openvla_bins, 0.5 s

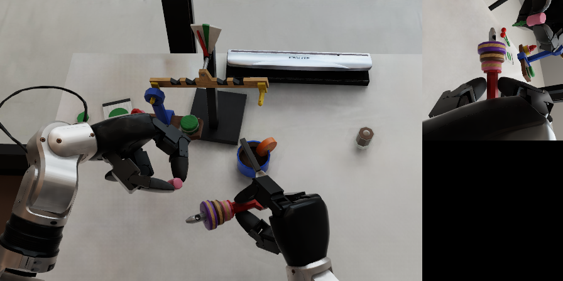R 45 90 679, -76 -23 61, -7 -90 -43, 14, tips -12 67 124, -12 90 121, -48 37 56. L -47 56 618, 72 67 -16, 63 -54 57, 12, tips 20 76 120, 23 95 125, 51 42 48. Camera 708, -4 -50 -87

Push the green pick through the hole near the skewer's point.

128 128 128 128 128 128 0 128 128 128 128 128 128 128 128 128 145 134 122 91 175 121 0 128 128 128 128 128 128 128 128 128
